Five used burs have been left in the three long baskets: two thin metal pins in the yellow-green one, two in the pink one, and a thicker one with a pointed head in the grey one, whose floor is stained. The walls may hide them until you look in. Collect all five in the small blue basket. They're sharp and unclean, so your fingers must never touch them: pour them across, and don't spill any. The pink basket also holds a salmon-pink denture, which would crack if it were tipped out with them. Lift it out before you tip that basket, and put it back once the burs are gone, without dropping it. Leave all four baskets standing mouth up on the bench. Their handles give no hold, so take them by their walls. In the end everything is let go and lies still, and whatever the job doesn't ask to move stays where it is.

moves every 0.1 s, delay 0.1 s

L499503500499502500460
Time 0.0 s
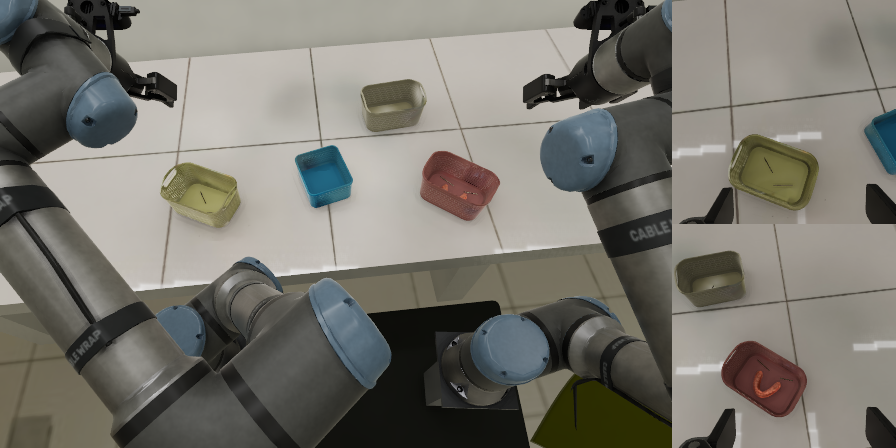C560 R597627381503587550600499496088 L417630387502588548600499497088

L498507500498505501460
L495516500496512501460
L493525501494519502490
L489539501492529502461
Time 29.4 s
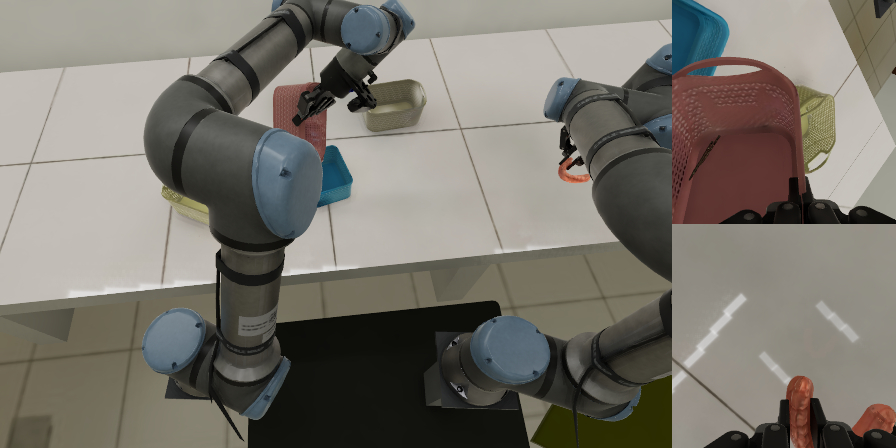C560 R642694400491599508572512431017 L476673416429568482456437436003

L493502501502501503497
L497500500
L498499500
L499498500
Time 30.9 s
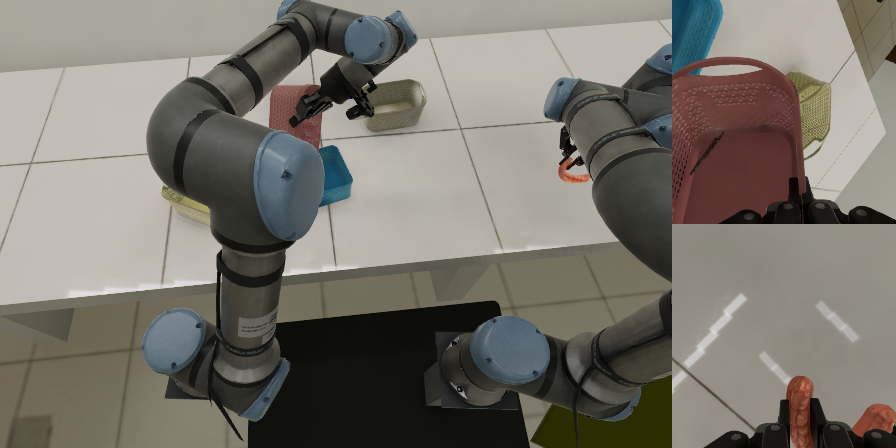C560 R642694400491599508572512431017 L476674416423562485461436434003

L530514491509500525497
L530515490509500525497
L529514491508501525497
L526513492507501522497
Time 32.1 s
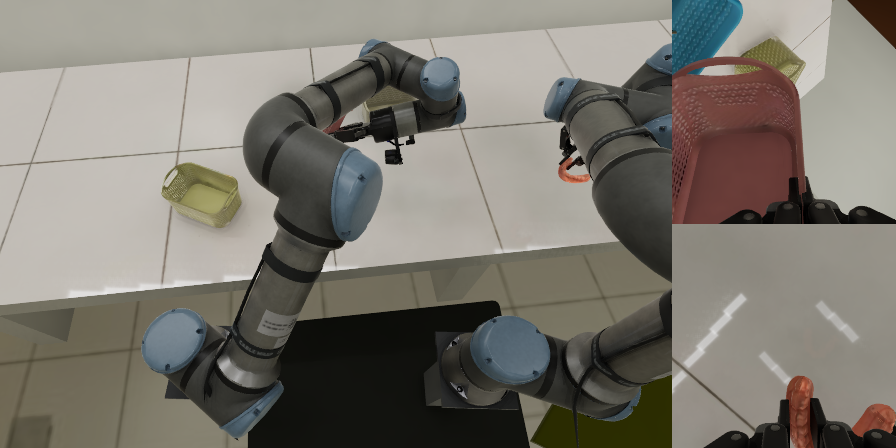C560 R642694400491599508572512431017 L492681410403521492493437423003

L518506494505500516497
L516506495504501514497
L514505496504500512497
L510505497502500509497
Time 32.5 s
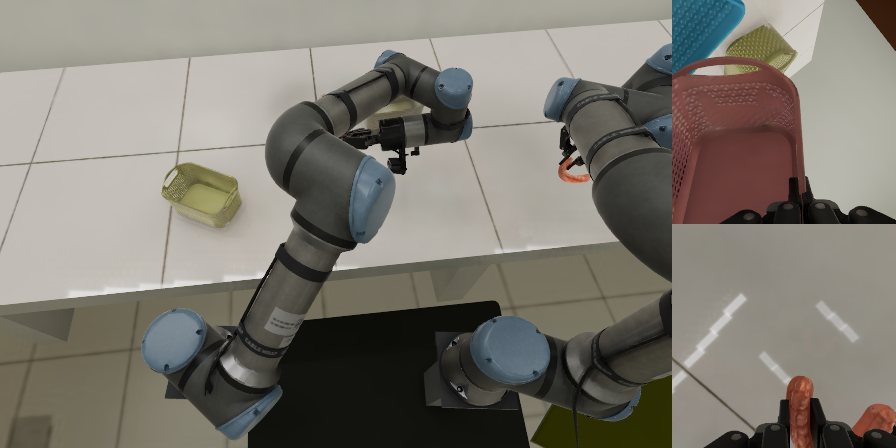C560 R642694400491599508572512431017 L497682408401508493501441420003

L506504498501500506497
L504503499501500503497
L502502499
L501502499
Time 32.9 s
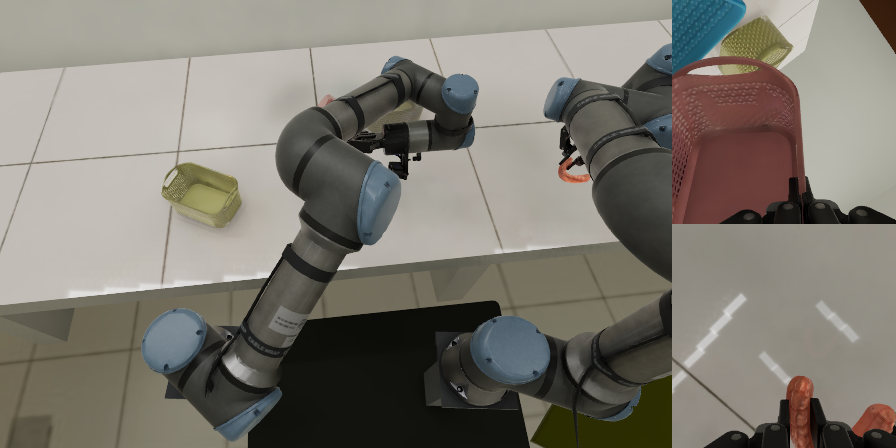C560 R642694400491599508572512431017 L498683408400504493503442419003

L500502500
hold
hold
hold
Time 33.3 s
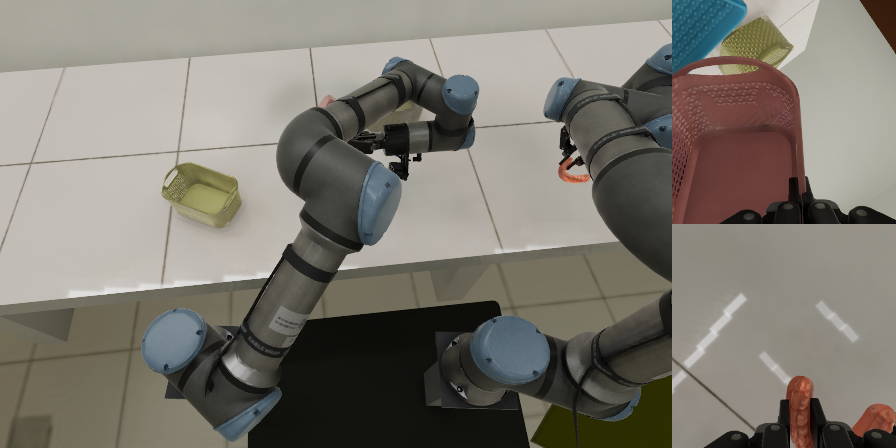C560 R642694400491599508572512431017 L498683408400503493503442419003

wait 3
L501495500
L501490500499500499497
L508480498497499494497
L515470497496497489497
L529467494493495477497
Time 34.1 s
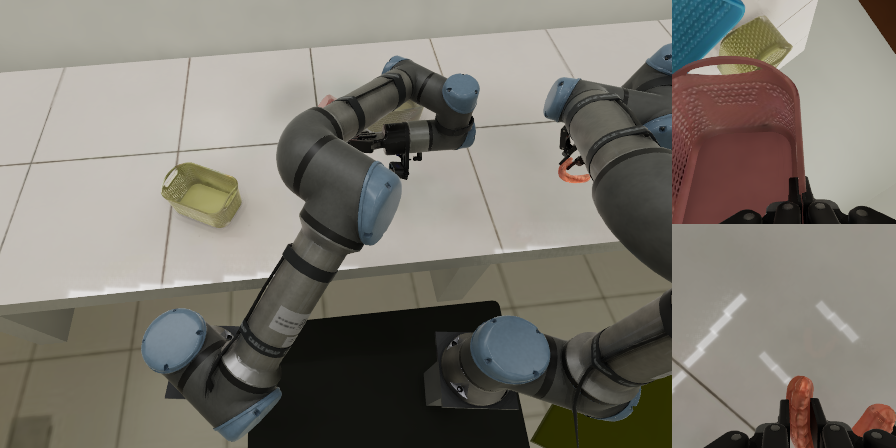C560 R642694400491599508572512431017 L499681408400505493503440420003

L541467492491493467497
L554474490489491457497
L564481488488489449497
L571490488488489443497
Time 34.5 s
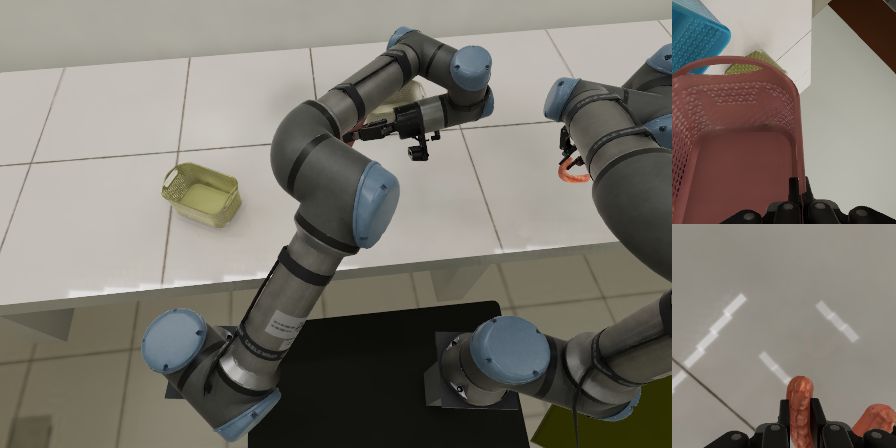C560 R642694400491599508572512431017 L509674405406531484492435425003

L576498487489488440497
L578505488490488438497
L580510488492488437497
L581516489494488437497
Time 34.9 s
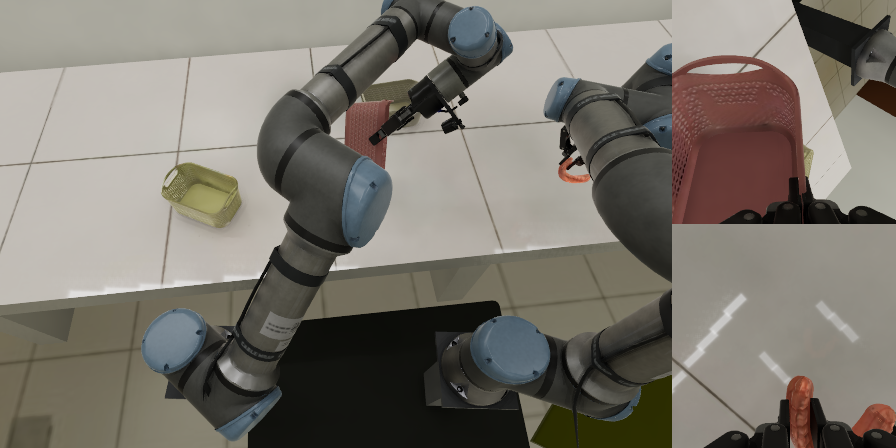C560 R642694400491599508572512431017 L524675402429564471471436429003

L580521489496488437497
L579526489498489439497
L577530490499489440497
L573535490501489442497
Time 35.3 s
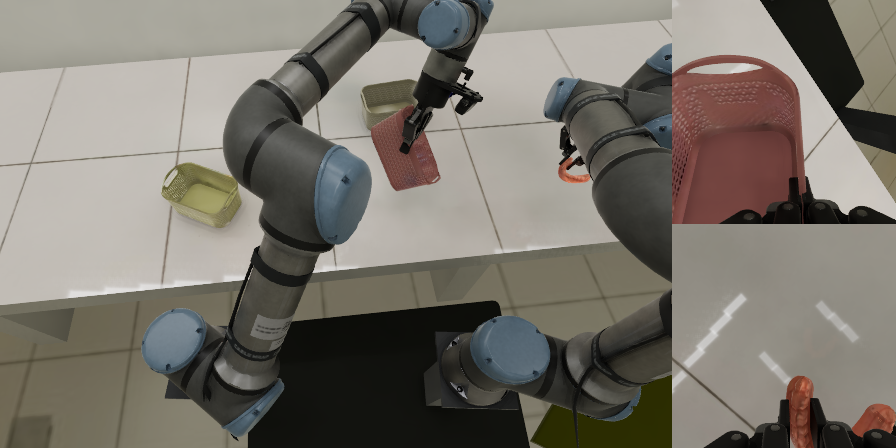C560 R642694400491599508572512431017 L543681399474588461449453428003

L570540490502489444497
L565547490503490447497
L561553490503490450497
L553560490504491456497
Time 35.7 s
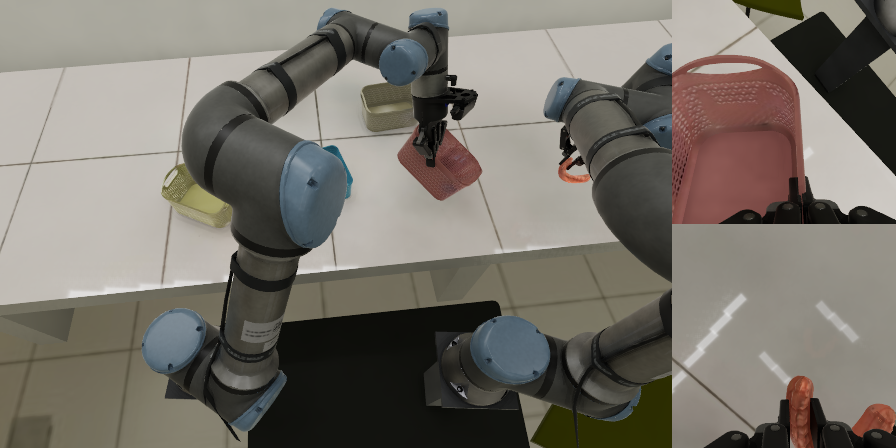C560 R642694400491599508572512431017 L562693396525589461440483422003

L546566491504492462497
L534565492503494471497
L524564493503496479497
L515553495502497487497
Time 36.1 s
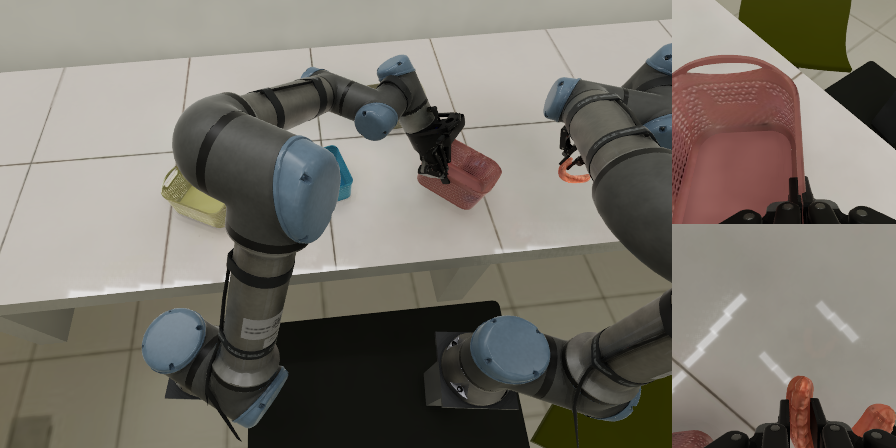C560 R642694400491599508572512431017 L572707395551579465443501418003

L508542496501499492497
L504528497500499496497
L502518498
L501511499500500499537
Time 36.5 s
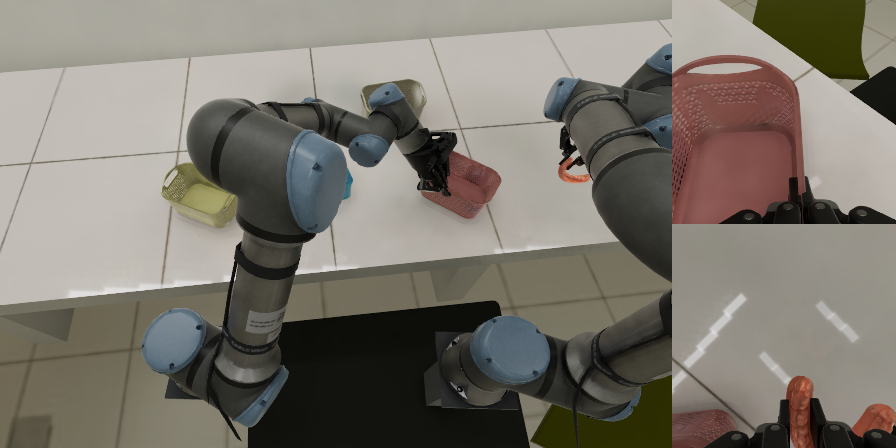C560 R642694400491599508572512431017 L575718394558574467444507417003

L500506499500500499537
L500504499500500500537
L500502499500500500537
L500501499500500500529
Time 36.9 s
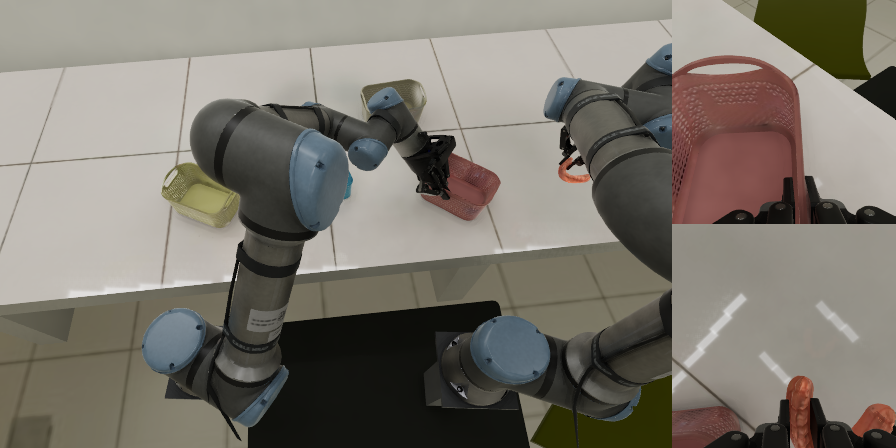C560 R642694400491599508572512431017 L575720394558574467444507417026

L500501499500500500514
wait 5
R493500500500499500490 L500494500
R487500501500497500490 L500488500
R469500503500493500490 L499471503
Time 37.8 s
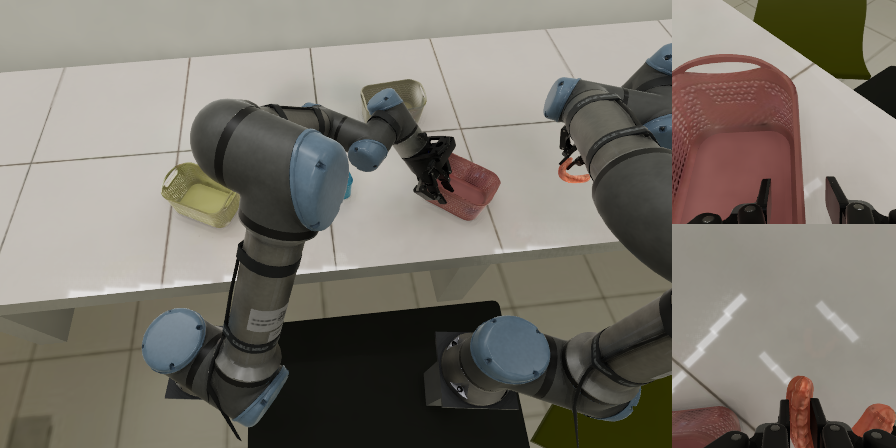C560 R642694400491599508572512431017 L575720393558574467445507417040

R454500504500489500490 L498455505500499500500
R430501506500484499490 L488448527501492502500
R412501508500480499490 L477446548502486503500
R397503509500476499490 L465453571502478504500
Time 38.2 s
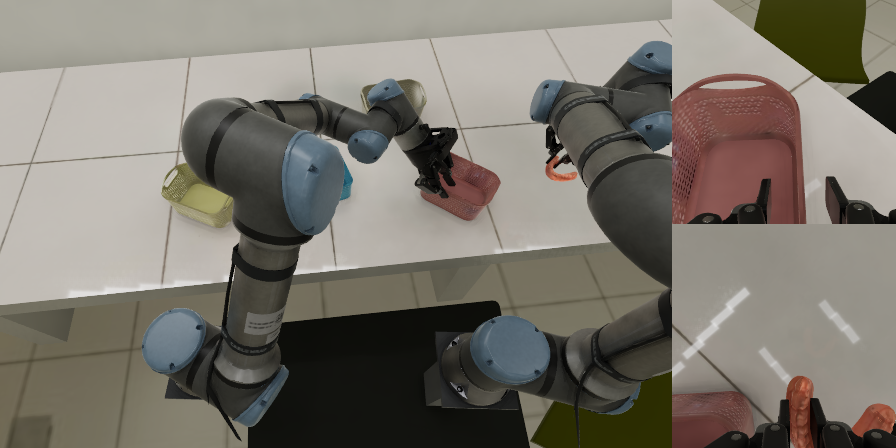C560 R632694402491599507577512437017 L574712395559574468446506416040

R387505509500474500490 L457459587502473505500
R383508509500473500490 L451468598502469504500
R382512509500473500490 L447474604502467503500
R393516508500475500490 L445480607502466501500
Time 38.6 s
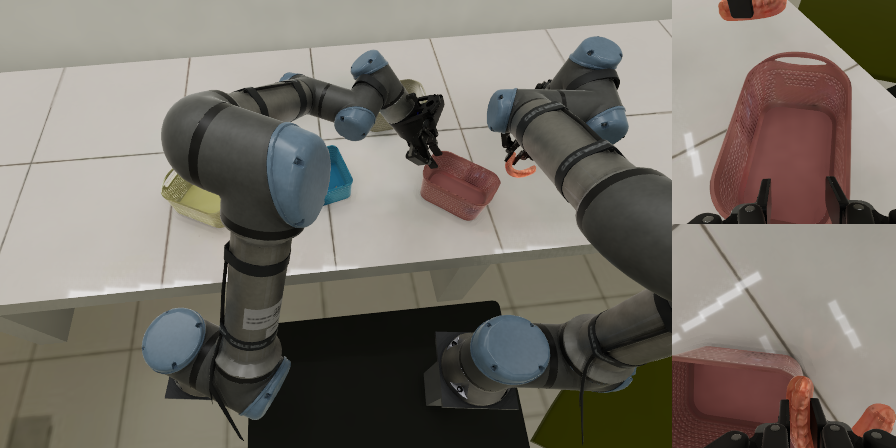C560 R603695405490599505590512457017 L564702417561577483467505406040

R405520506500478500490 L444485609502466500500
R429522504500484500490 L445493608501466498500
R450523502500489500490 L445497608501467497500
R470518501499493500490 L450503597501470496500
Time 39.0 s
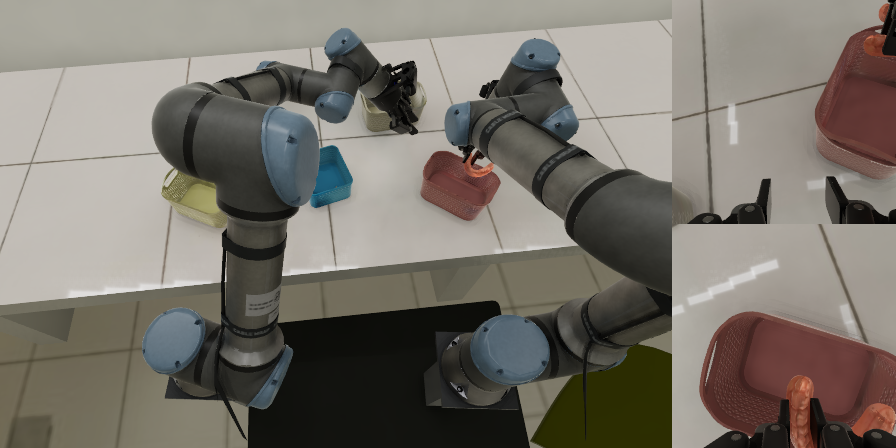C560 R583699407489599504595512472017 L553699440563577500491507401040

R483513500499496500490 L455509586501473495500
R491508500 L466513565501480496500
R496505499 L476515546500486497500
R498503499 L485512529500492498500
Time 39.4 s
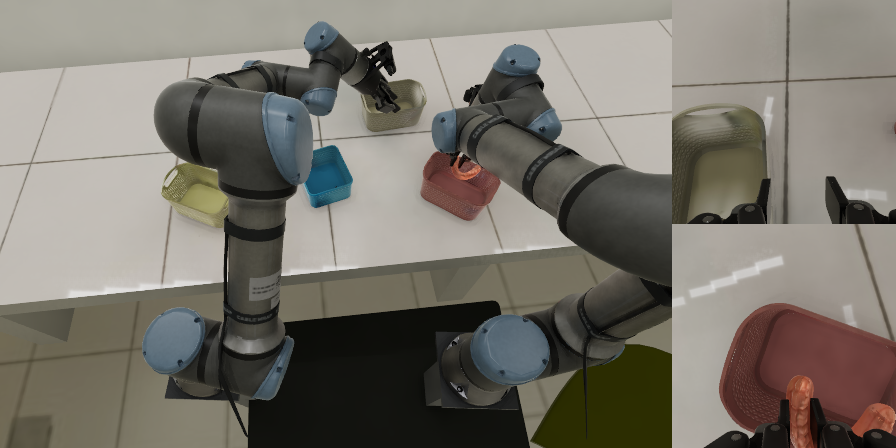C560 R578702408489599503596512476017 L542701462564575515516507401040

R499502499 L491508517500495499500
R499502499 L495504509
L497502505
L498500503
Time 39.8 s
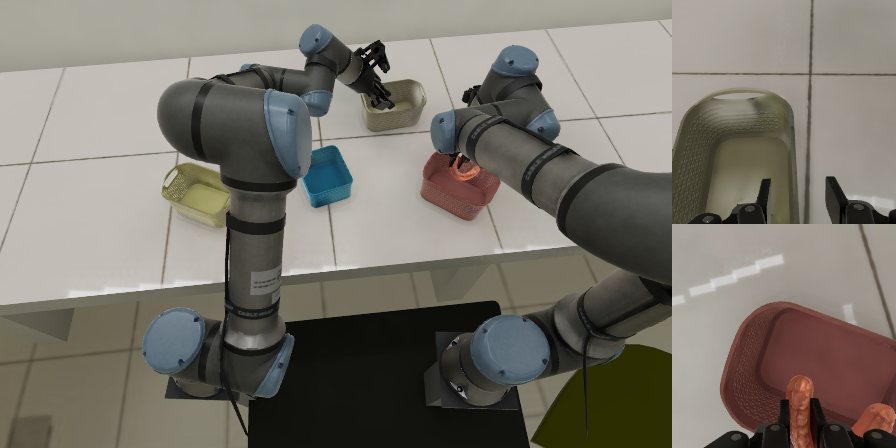C560 R577703407489599502596512476017 L540703465564574518519507402040

L499500502
L499500502
hold
hold
hold
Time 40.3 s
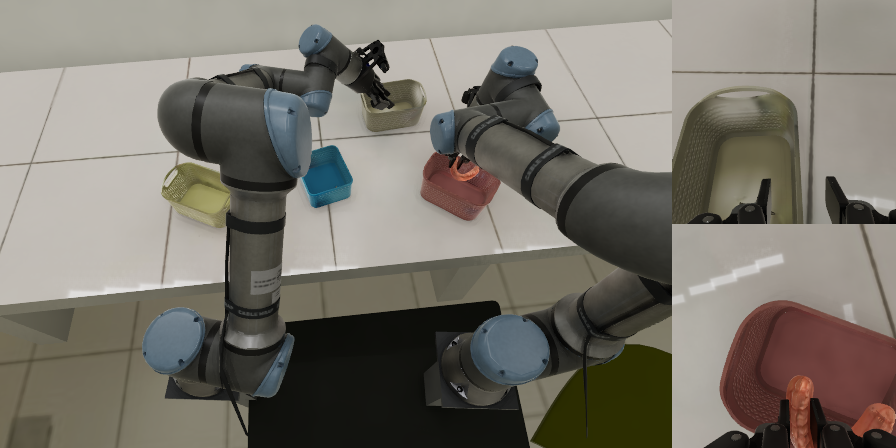C560 R577703407489599502596512476017 L540703466564574518520507402040

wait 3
R501504500
R501509500
R501523499
R501536499
R501548499
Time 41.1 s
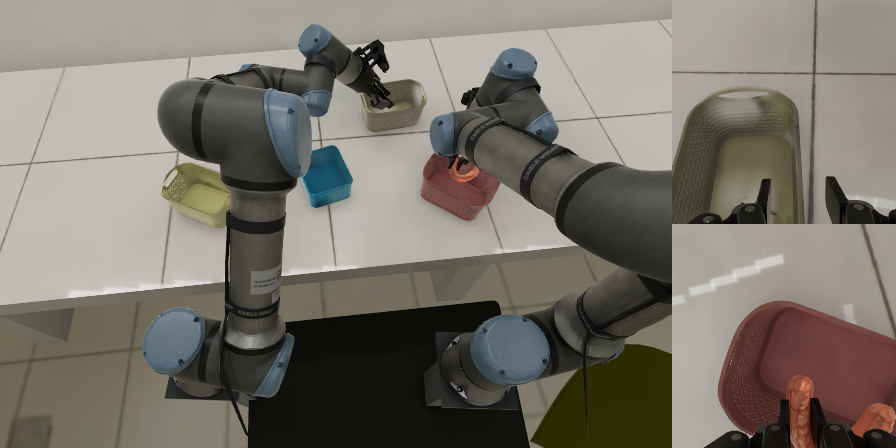C560 R577706407489599503596512476017 L540703466564574518520507402040

R501556499
R501554499
R500550499
R500544499
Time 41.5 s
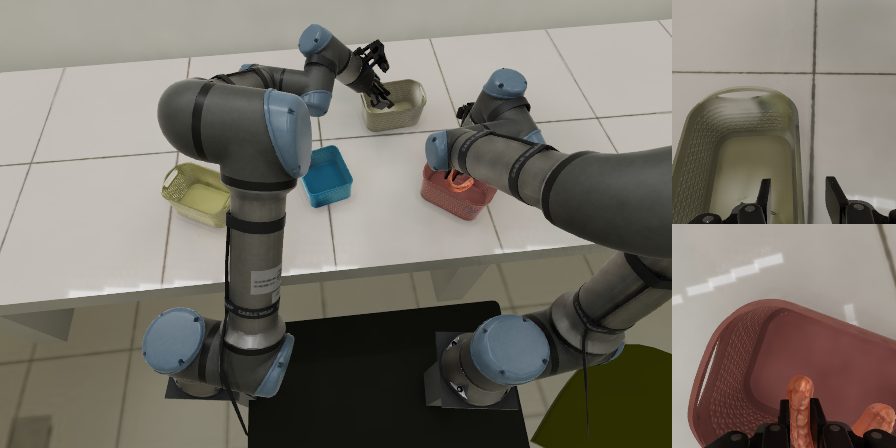C560 R577717407489599503596512476017 L540703466564574518520507402040

R500539499
R500533499
R500528499
R500522499
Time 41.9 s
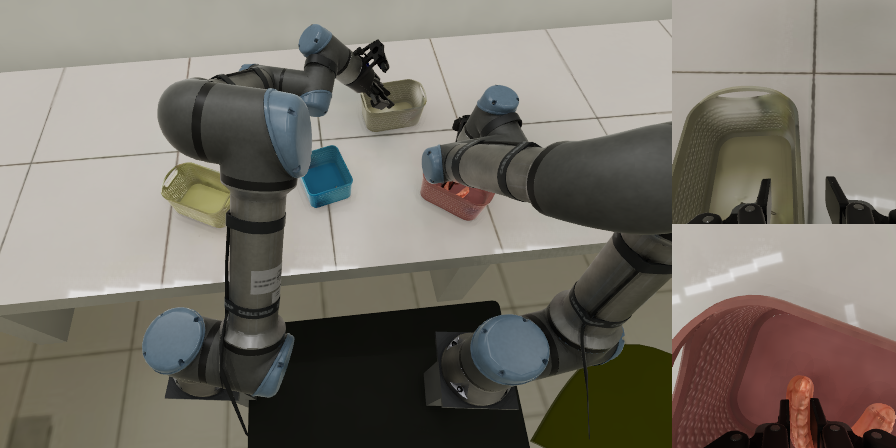C560 R577727407489599503596512476017 L540703466564574518520507402040

R500518499
R500513499
R500509499
R500506500500500500518
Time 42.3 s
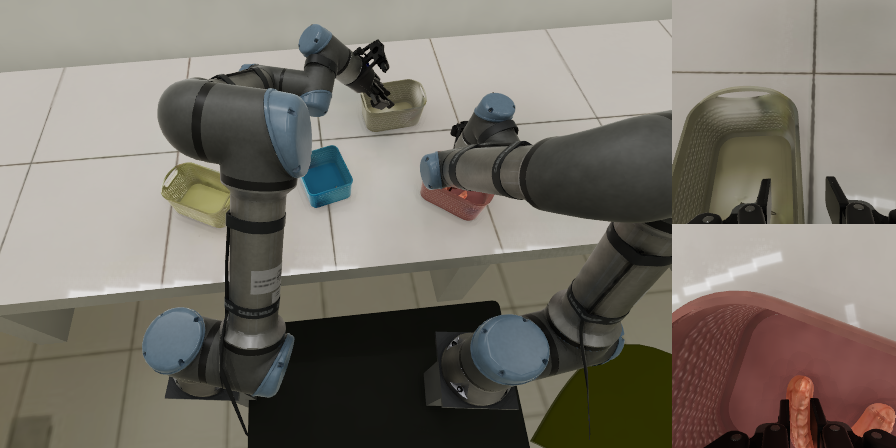C560 R577731407489599503596512476017 L540703466564574518520507402040

R500504500500500500518
R500503500500500500518
R500502500500500500518
R500501500500500500513
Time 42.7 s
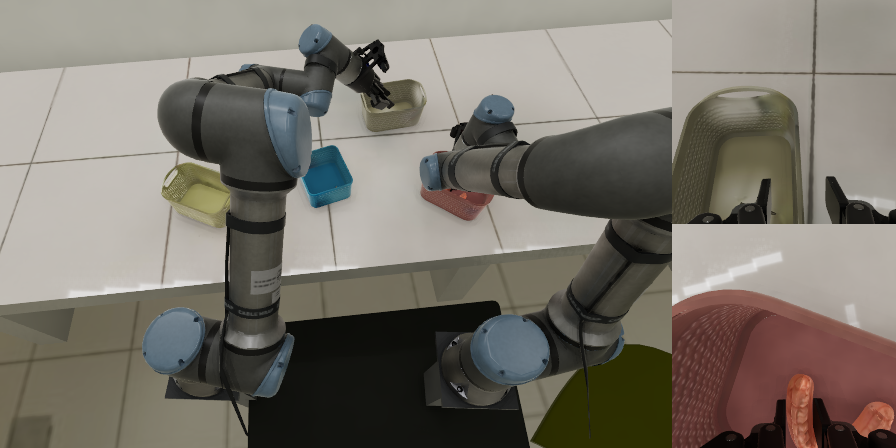C560 R577732407489599503596512476029 L540703466564574518520507402040

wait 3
R500495500 L501503500
R500490500 L503507501
R500476500 L509517502
R500463500 L515527504
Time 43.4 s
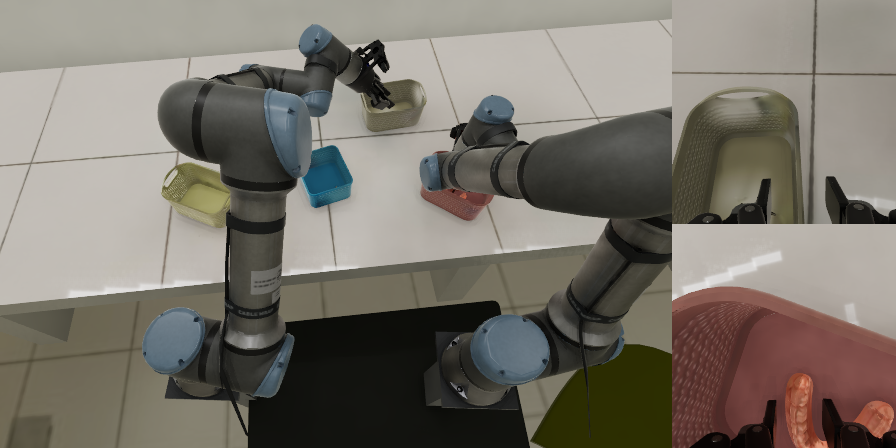C560 R577732407489599502596512476035 L541704466564574518520507402040

R500443501 L517532505
R500427501 L517534506
R503417494501501500500 L514534505
R506411486 L512533505
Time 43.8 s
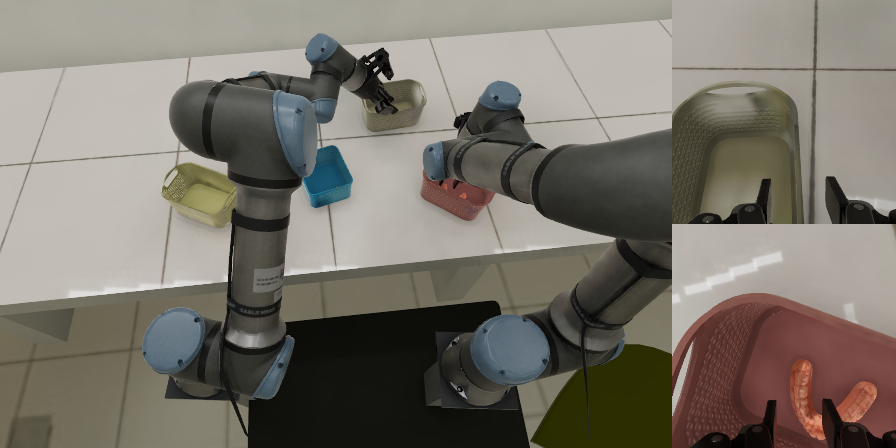C560 R577718407489599502596512476035 L545711467564574518520507402040

R509420477501503500500 L509529504
R512431470501503500500 L508525503
R512448472500503500500 L505518502
R510463476 L503512502
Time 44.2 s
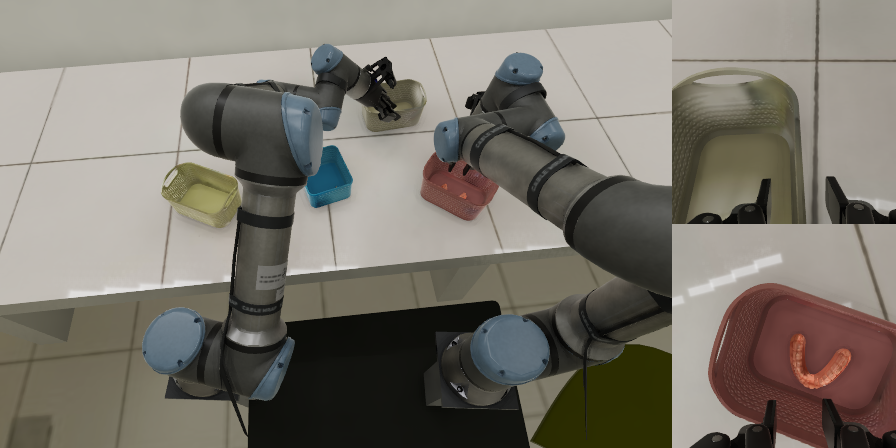C560 R579700401489599503596512474035 L547718468564574518520507402040

R507476484 L501508501500500500460
R505485490 L501505501500500500460
R503491495 L500504501500500500460
R502495498 L500503501
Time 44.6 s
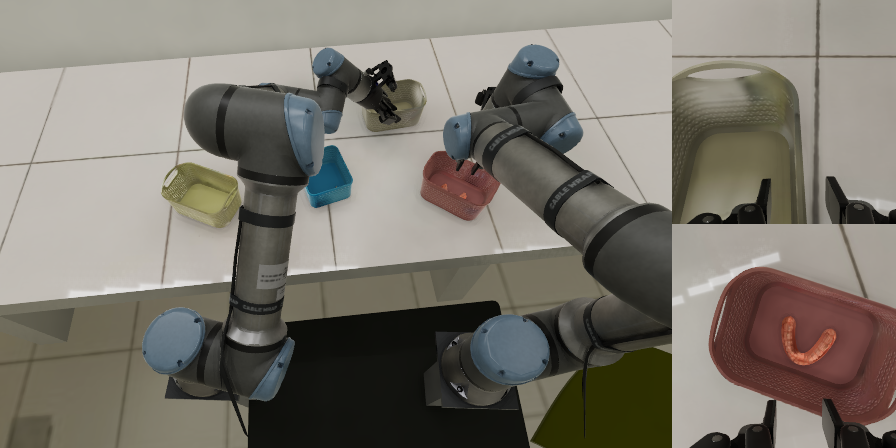C560 R581695398489599503596511473035 L547720468564574518520507402036

R501496499 L500502501500500500468
R501497500 L500501501500500500484
R500498501
hold
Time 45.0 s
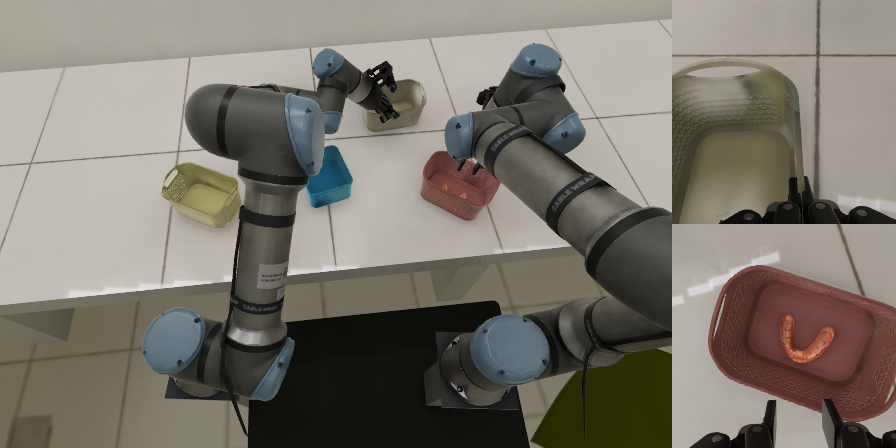C560 R581694397489599503596511473035 L547720468564574518520507402004

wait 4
L500495499
L500490499
L497476495500498500497
L495462492499496501497
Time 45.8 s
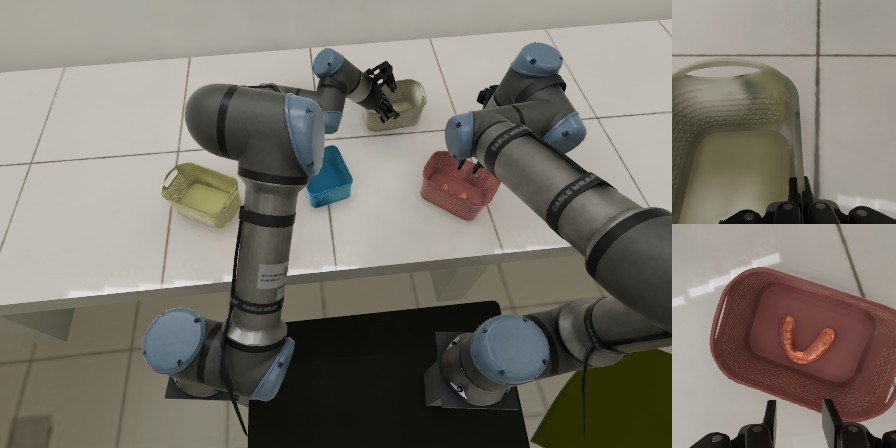C560 R581694397489599503596512473035 L547720468564574518520506402004

L488444481496489503497
L481433471492483505497
L473427458485476508497
L467426449480471510497
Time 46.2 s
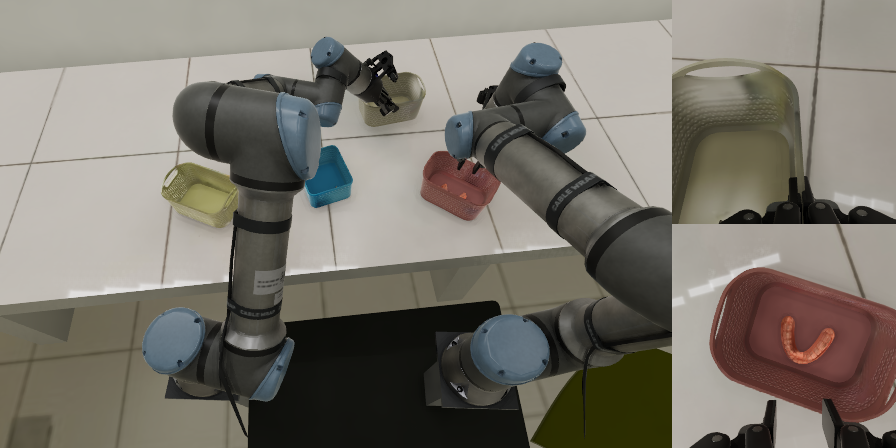C560 R581694397489599503596512473035 L544707463560577521529503404004

L462430441474467511497
L460434436469465511497
L458441433465464509497
L458445431462463508497
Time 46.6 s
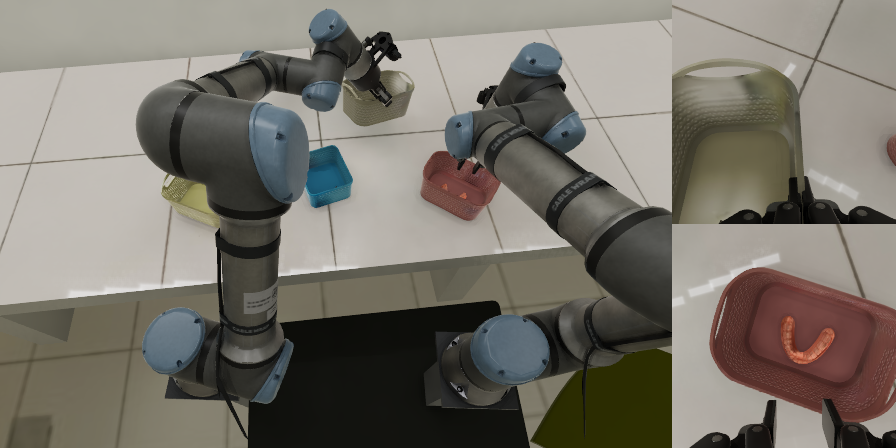C560 R581694397489599503596512473035 L535691450547587516554486417004

L459451432460463505497
L459455434459464502497
L462460437459465499497
L464464440459467496497
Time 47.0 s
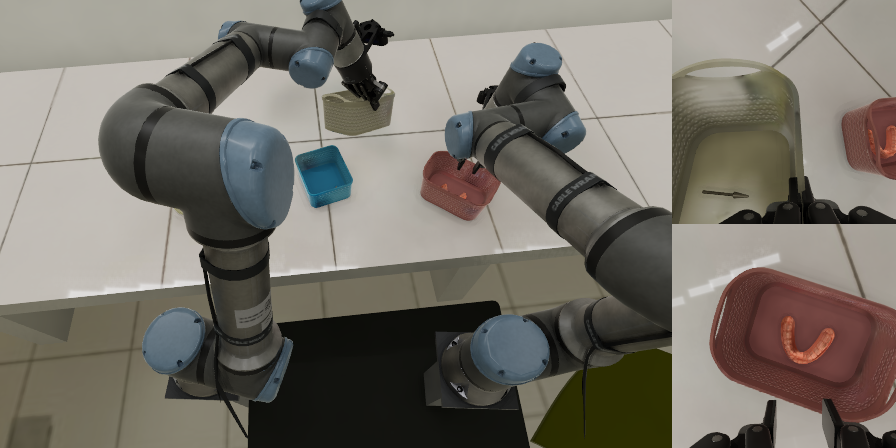C560 R581694397489599503596512473035 L524680434541591499577465446004

L466469442460468493497
L468472445461469491497
L469477446462470488497
L470482447463471486497
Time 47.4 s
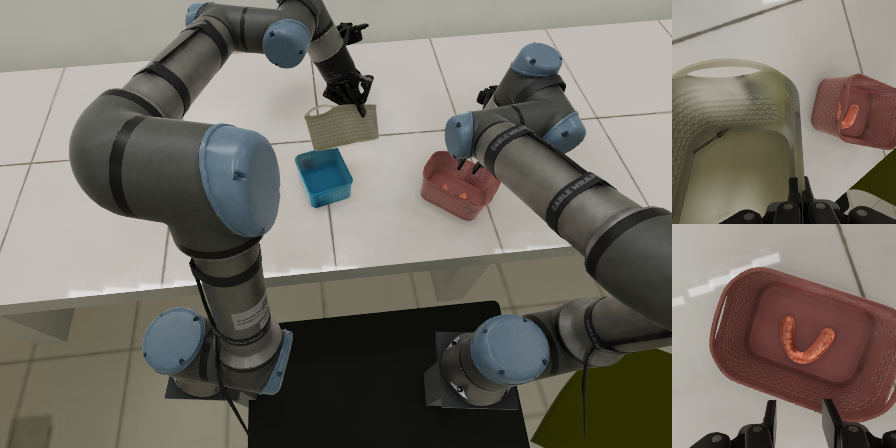C560 R581694397489599503596512473035 L517674422546587483584451477004

L473490452466473484497
L475497456469475484497
L482504467477481487497
L487509477484486490497
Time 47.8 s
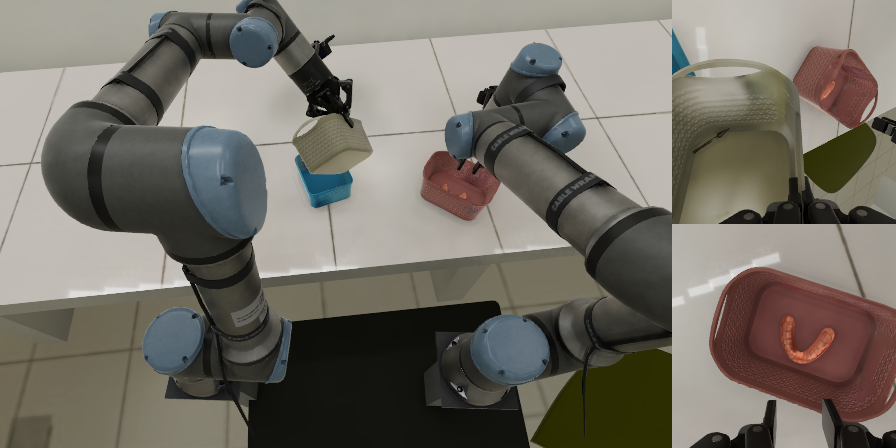C560 R581694397489599503596512473035 L509672409563572470577439516004

L492508486490491494497
L496506492495495496497
L498503496498497498497
L499501498
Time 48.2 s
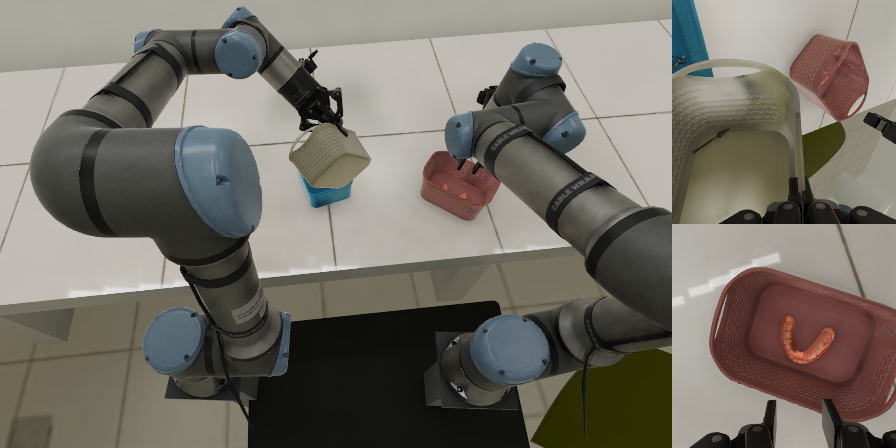C560 R581694397489599503596512473035 L507674406568566469573437526004

hold
hold
hold
hold
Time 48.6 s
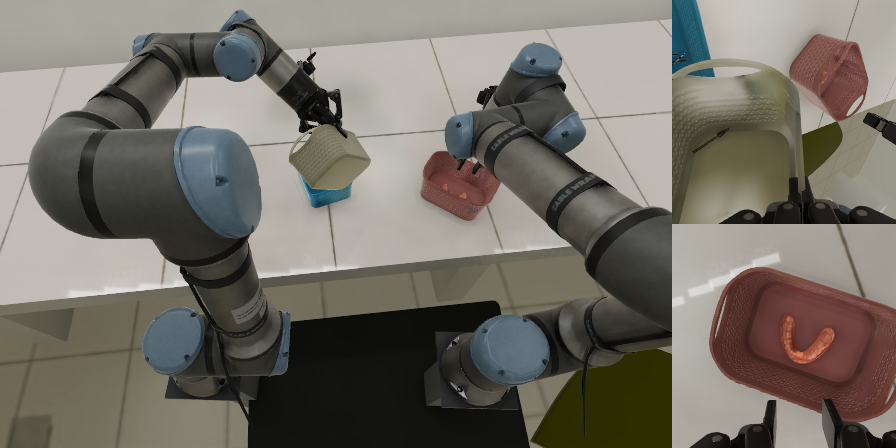C560 R581694397489599503596512473035 L507674406569566470572437527004

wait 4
L499501502497500499497
L497502505495500497497
L492505511490500493497
L487508518485500489497
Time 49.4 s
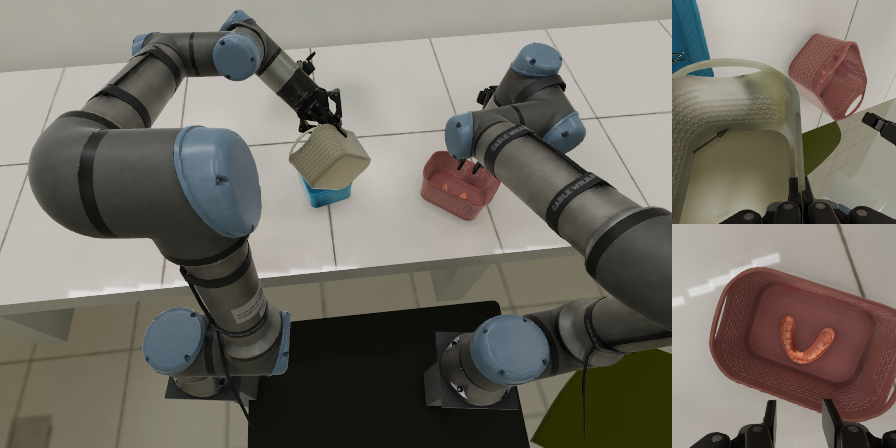C560 R581694397489599503596512473035 L507674406570565469572436528004

L483511523481500486497
L481513527478500484497
L481513527478500485497
L482513527479500485497
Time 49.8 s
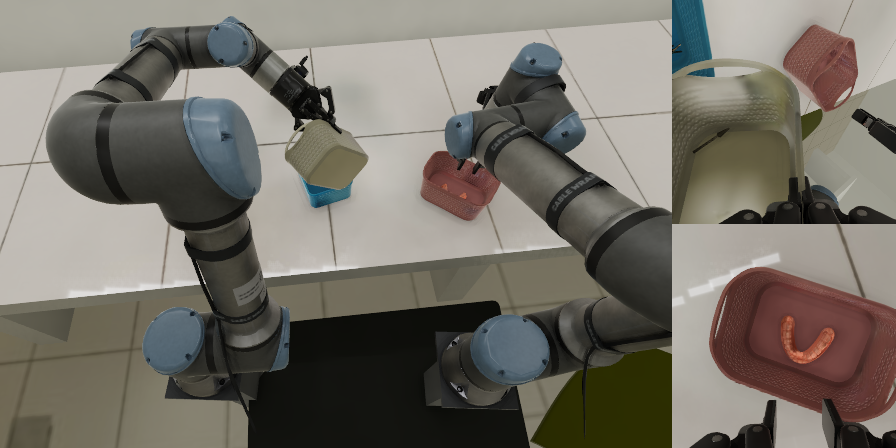C560 R581694397489599503596512473035 L503676411575553460566434537004

L483511524481500487497
L485510522483500488497
L486509520484500489497
L487509518485500490497
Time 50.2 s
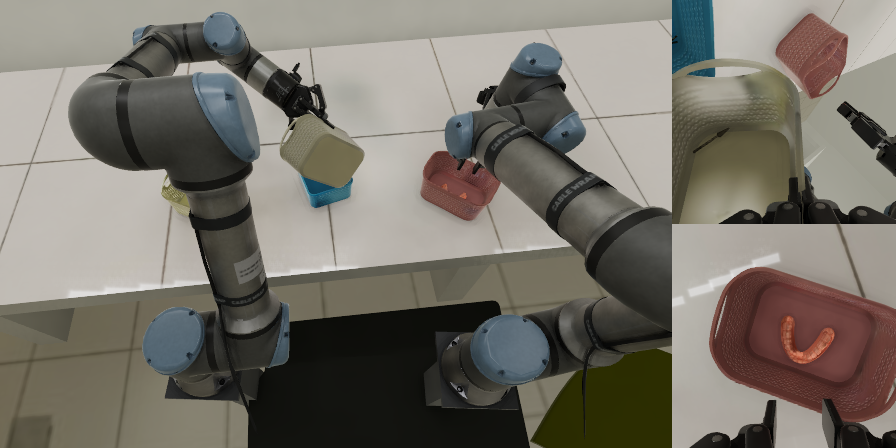C560 R581694397489599503596512473035 L499679417580537453558435548004

L488509517486500490497
L488509517486500490497
L489508517487500490497
L489507517487500490497
